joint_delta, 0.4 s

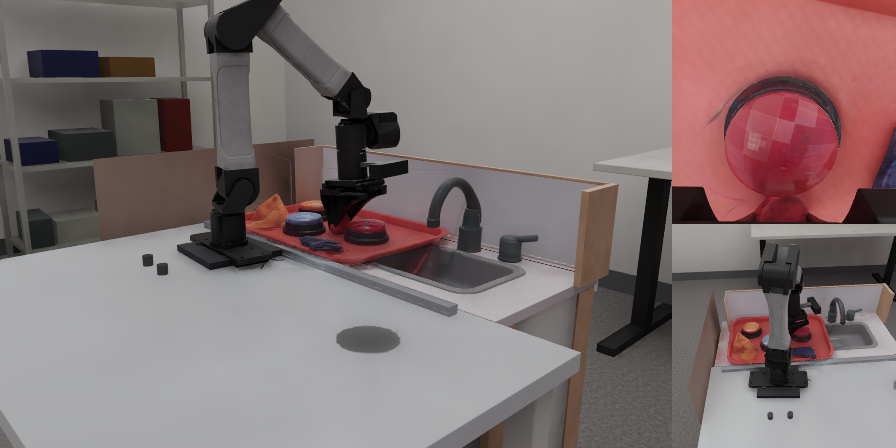R joints -12 89 49 -48 4 64, 230 -22 91, 1 -8 -100, -97 -25 1, 35. Camera -471 -969 383, 57 78 -24, 81 -59 0

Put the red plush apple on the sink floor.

R500494504491500500494
